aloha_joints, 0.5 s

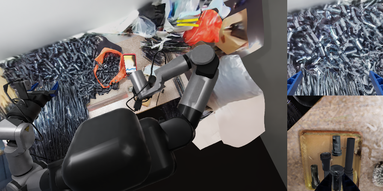R joints -83 -67 84 -139 104 -75 43, 232 -157 55, 0 0 -100, 63 77 0, 14. L joints -2 61 24 -132 -116 -70 -101, 436 310 232, 77 -24 -59, -29 -96 0, 102. Camera 102 -119 875, 15 -5 -99, -35 -94 -1
[-0.035, 1.067, 0.427, -2.310, -2.030, -1.224, -1.770, 1.00, -1.457, -1.170, 1.472, -2.423, 1.809, -1.315, 0.743, 0.13]

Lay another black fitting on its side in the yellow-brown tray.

[-0.035, 1.067, 0.427, -2.310, -2.030, -1.224, -1.770, 1.00, -1.417, -1.138, 1.514, -2.395, 1.891, -1.292, 0.764, 0.00]
